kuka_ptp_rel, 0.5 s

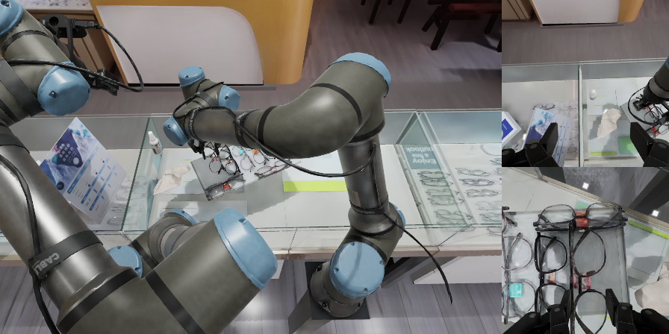R joints -39 -117 -93 -69 94 -153, 455 107 64, -19 -8 -98, -39 92 0, 46. L joints -46 -55 -109 -85 72 42, 380 343 420, 49 -1 -87, -2 -100 0, 88. Camera -196 -28 916, 57 -1 -82, -2 -100 0

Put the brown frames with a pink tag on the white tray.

R: PTP_REL {A1 0.02, A2 -1.80, A3 -1.40, A4 3.20, A5 0.02, A6 0.02}
R: GRIP(5.9)
